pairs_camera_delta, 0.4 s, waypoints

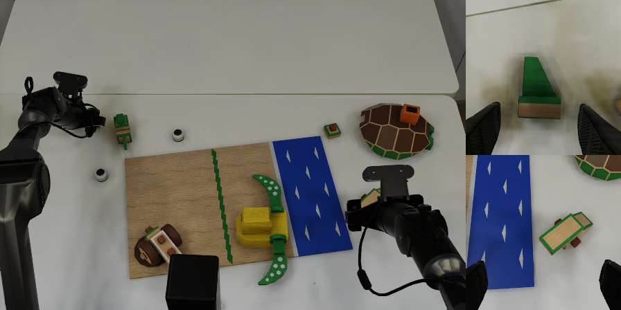R 262 95 1049, -5 -8 100, 100 -7 5, 82. L -347 -80 1339, 11 9 99, 98 17 -13, 56. Camera 1082, 0 -58 -82

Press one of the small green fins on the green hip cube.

R: position x=+0 y=+0 z=+0 grip=+1 | L: position x=+4 y=+0 z=+22 rotation rx=+0.1 ry=-0.1 rz=+0.5 grip=+1
